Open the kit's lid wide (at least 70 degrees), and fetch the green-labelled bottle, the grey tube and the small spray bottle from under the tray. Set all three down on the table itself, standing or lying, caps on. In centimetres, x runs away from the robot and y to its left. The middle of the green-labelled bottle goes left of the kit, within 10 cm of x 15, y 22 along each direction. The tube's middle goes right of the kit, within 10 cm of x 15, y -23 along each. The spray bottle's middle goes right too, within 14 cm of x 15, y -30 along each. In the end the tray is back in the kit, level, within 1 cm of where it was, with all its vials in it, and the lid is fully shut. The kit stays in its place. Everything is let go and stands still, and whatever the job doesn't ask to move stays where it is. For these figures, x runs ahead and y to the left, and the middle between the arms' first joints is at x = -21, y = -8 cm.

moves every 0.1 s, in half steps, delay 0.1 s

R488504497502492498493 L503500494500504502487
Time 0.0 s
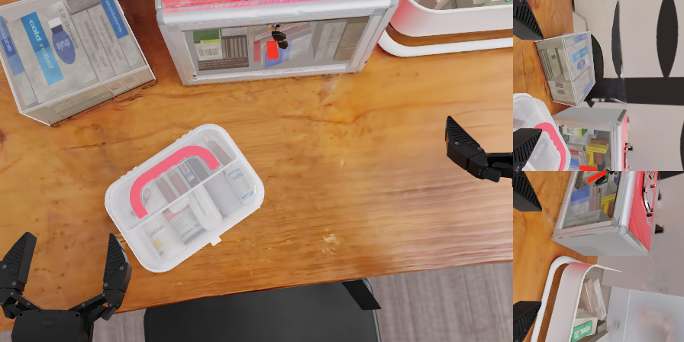C580 R573662306468556577592500539108e583652179 L434667264501526597600501498108e438618124

R477506493504484496493 L503500488497508506487
R457518485505470494482 L504502478495514511476e430462494
R442524482507458493484e558456462 L507502471494518515482e410448496
R430532474509450491476e571450472 L512504459492526519470
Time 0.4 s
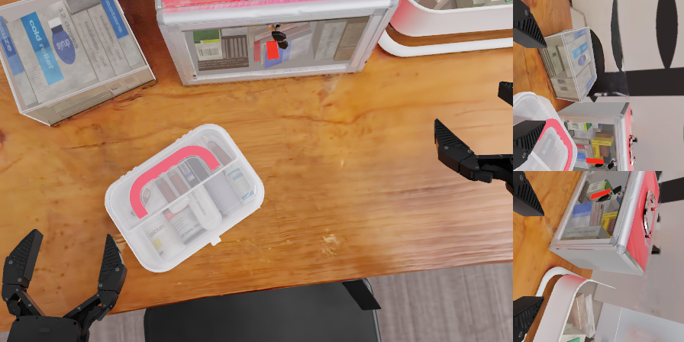C580 R566662304457553573584494553096e587648176 L435667261507528596599506491090e431613123

R429536470509446489483 L513504453490530521477
R423538469509444491477 L511502451489530523460
R422534473511444489484 L512502449491532525469e453430503
R422532473511444489477 L511506453491534525461e453438507
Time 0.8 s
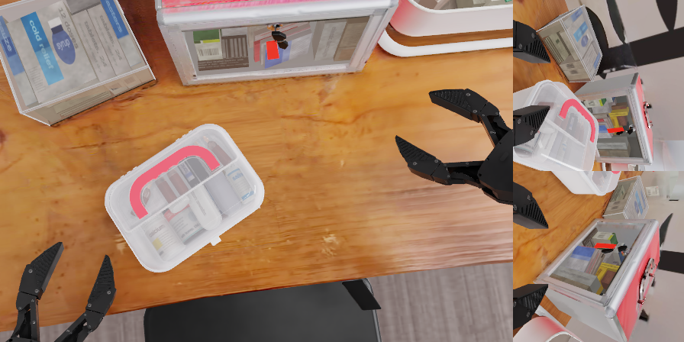C580 R550667299435550556556483581070e599641175 L438667251522536591593520470052e421601122

R422528475511444489483 L513512457489534527473
R424528478513444489476 L510514467489532527473
R422528479513444491483 L509518475491532525483
R422528479513444489477 L508524485491534525482
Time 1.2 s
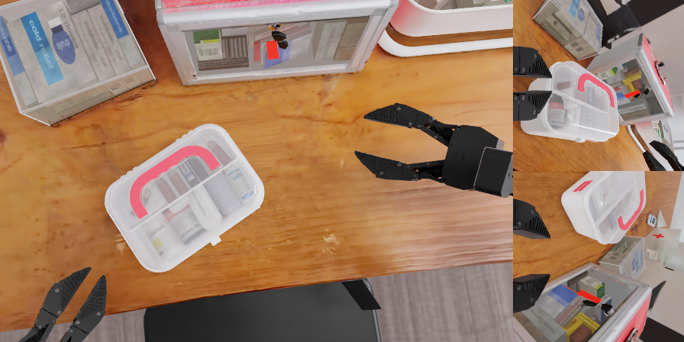C580 R534673294420552531518471594045e608640188 L441670243536548580578533446014e412592125

R422524479513444489484 L507528491489534525490
R422524479513444489477 L506530499491532523500
R424524482515444490483 L506532505494530521500
R429520484513450491476 L505526509494524519500
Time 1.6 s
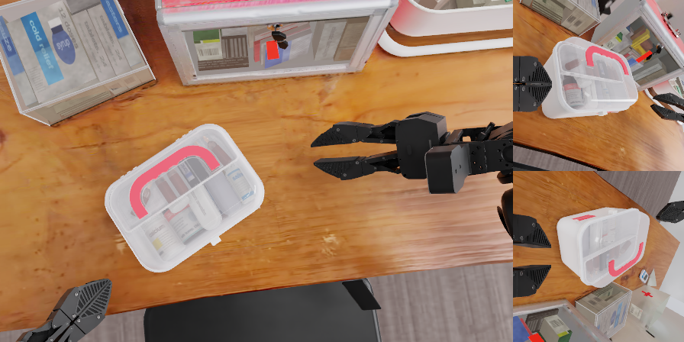C580 R518678288417556502477463590020e610642207 L443677241544560567556539427000e403591130

R437516489513454493483 L503522510496520516500
R452510493509468495492 L505514509499514510500
R466506498506480497500 L499512506497510508500
R484504498504490498500 L500504502498506504500
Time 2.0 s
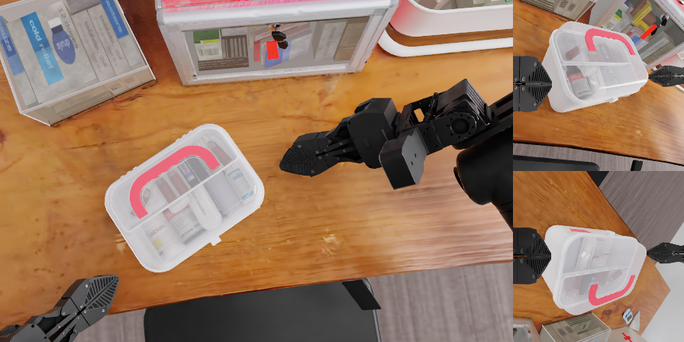C580 R507681285422561483451458576000e604645222 L444681242546567559542542420000e396594135

R496502502 L500498504
hold
hold
R485504494 L514504516
R471508489 L527508531
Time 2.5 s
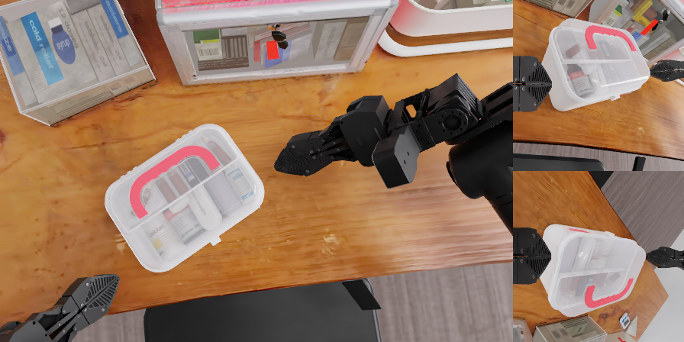C580 R505682285423561482449458575000e602645224 L444682243546568558541542419000e394595137

R463504486498498502500 L534506536
R463504486 L534506536502500500500
R474502483 L528504521
R484498478 L523500507
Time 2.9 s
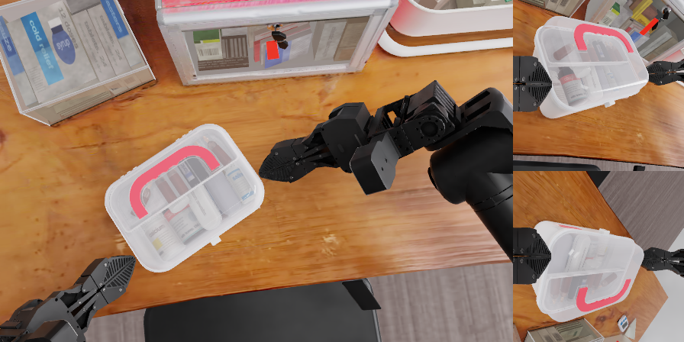C580 R499683283423561482449458575000e599647224 L449684250545568558541542419000e389601142

R488492479 L516492500498500498500
R500500500500500500500 L500500500500500500500
L500500500500500500500
hold
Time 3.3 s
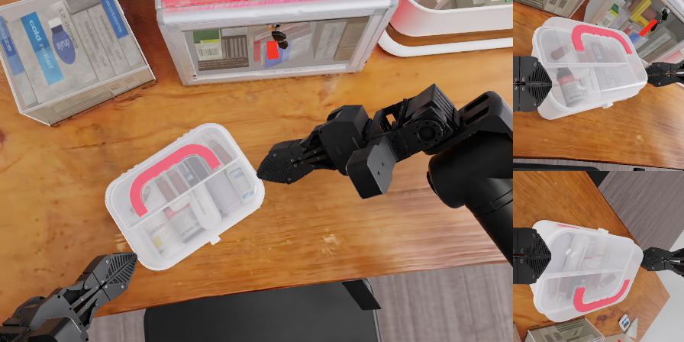C580 R499683282423562483449458575000e599647223 L449683250545568558541543419000e389602143

hold
hold
hold
hold
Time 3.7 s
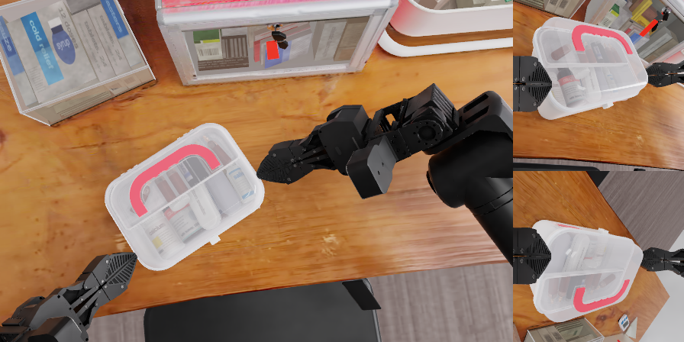C580 R499683282423562482449458575000e599647223 L449683250544568558541543419000e389602143

hold
R497498494500502500500 L504502500500502498500
R495498489 L508502501500506496500
R494498485 L512502501
R500500500 L500500500500500500500
R500500500500500500500 L500500500
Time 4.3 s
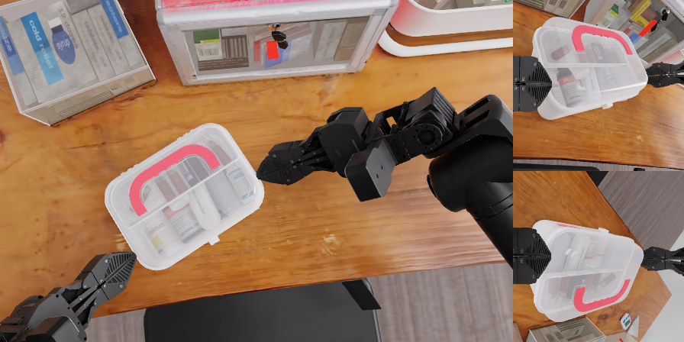C580 R498683282423562483450458576000e600647222 L449683250545568558541543419000e389602143

R504500504 L494500503
L492500501
L494500501
hold
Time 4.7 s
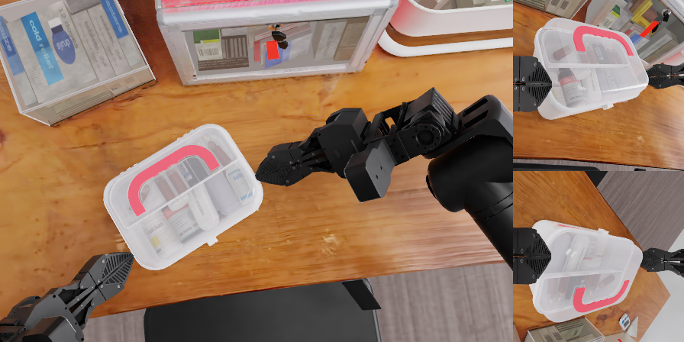C580 R498683282423562483450458576000e600647222 L448683250545568558541543419000e389602143

hold
R500498500500504500500 L498498504500506500500
R498496498 L499498506500512498500
R496494496 L501496508502508498500
R495492493 L501492506
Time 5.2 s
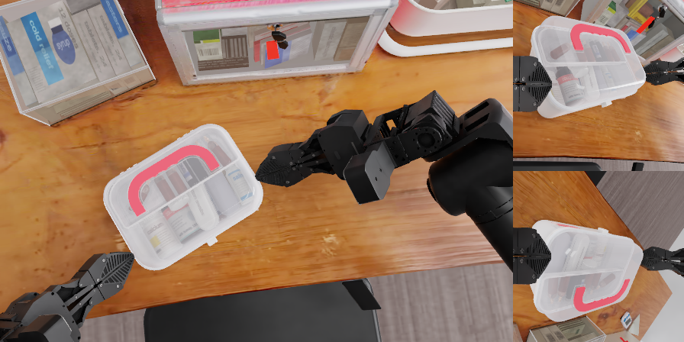C580 R498683281423562485451458577000e600647221 L448683251548568556537542417000e388602144

R494488495500502502500 L504486504
R494482495 L506480505498500498500
R492470499498504500500 L503468506494500497500
R492460501496504500500 L503456508492500495500
